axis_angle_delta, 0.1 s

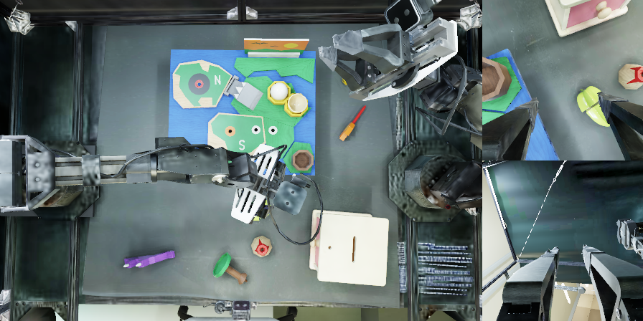R 162 -117 472, 18 92 34, -14 37 -92, 22. L -24 -72 147, -25 -50 -83, -92 38 5, 57. Camera 6 -14 861, 5 2 -100, 0 -100 -2

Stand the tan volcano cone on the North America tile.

right position: 0.0 0.0 0.0; gripper: 2.1
left position: -3.5 1.2 -1.2; rotation: 0.39 -0.58 -0.71 2.3; gripper: 5.8
